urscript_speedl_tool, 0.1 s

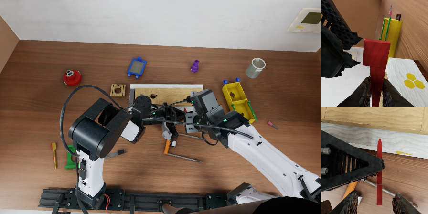R 127 694 299, -21 87 45, 97 15 18, 34. L 110 732 333, 98 14 15, -11 98 -16, 11. Camera 836, 2 89 45, 100 -2 0

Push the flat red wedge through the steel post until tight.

speedl(in_tool([0.001, 0.002, 0.032, 0.00, 0.00, 0.00]), a=5) # right
rq_move(158) # right
speedl(in_tool([0.000, 0.000, 0.000, 0.00, 0.00, 0.00]), a=5) # left
rq_move(255) # left
